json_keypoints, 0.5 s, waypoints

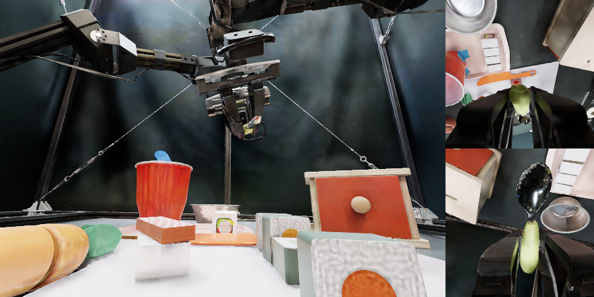R 138 -40 190, 36 -24 -90, 0 97 -26, 18. L 177 -38 198, -29 -18 -94, -7 -98 20, 20. Camera -205 2 57, 96 2 27, 1 -100 2
{"right": {"points": [94.6, -11.2, 298.2, 138.5, -58.1, 195.1, 138.3, -21.5, 185.3]}, "left": {"points": [211.2, -16.3, 311.5, 175.5, -57.1, 202.6, 178.3, -18.0, 194.4]}}

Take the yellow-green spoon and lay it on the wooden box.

{"right": {"points": [95.0, -12.2, 304.3, 138.7, -48.8, 198.2, 138.7, -29.4, 193.4]}, "left": {"points": [210.7, -17.3, 311.9, 175.7, -48.4, 201.0, 177.1, -28.9, 196.8]}}
